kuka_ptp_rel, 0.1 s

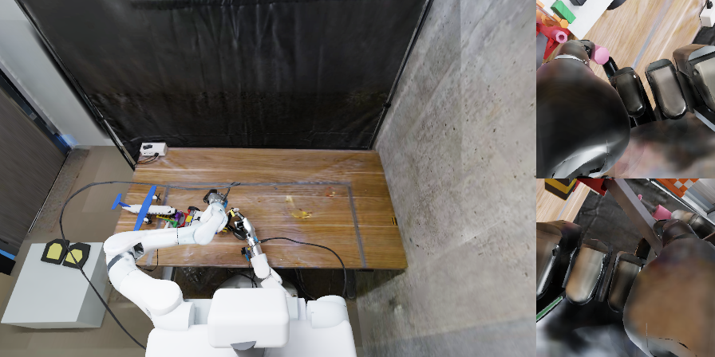R joints -64 -1 -29 -76 -16 34 -23, 472 135 149, 31 94 12, -95 31 6, 11, tips -24 -151 235, -24 -171 237, -7 -144 142, 13 -146 138, 32 -150 128. L joints -13 59 96 -137 66 48 -76, 510 195 181, 2 47 -88, 100 -1 2, 14, tips -30 157 229, -32 179 230, -12 152 144, 5 158 133, 24 162 123. Camera -106 -29 1373, 55 -2 -83, -2 -100 2

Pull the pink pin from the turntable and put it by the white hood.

R: GRIP(0.0)
L: PTP_REL {A1 0.16, A2 -0.04, A3 0.31, A4 0.18, A5 0.13, A6 0.19, A7 0.32}
L: GRIP(0.0)
